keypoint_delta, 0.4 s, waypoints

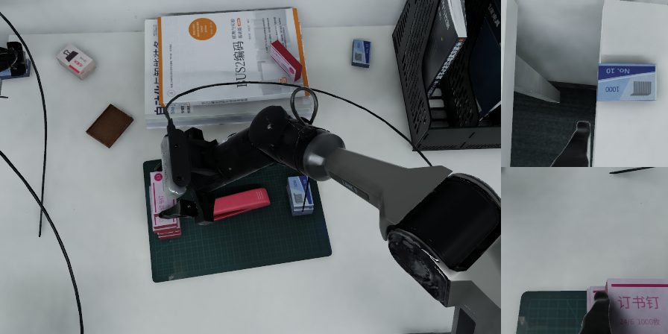R -124 741 266, -75 66 -10, -14 0 99, 68. L -437 766 506, -10 86 50, 99 3 15, 79. Camera 854, 0 93 38, 100 0 0

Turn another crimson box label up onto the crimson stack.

R500500500499500506501500494 L489508508514498496504504500
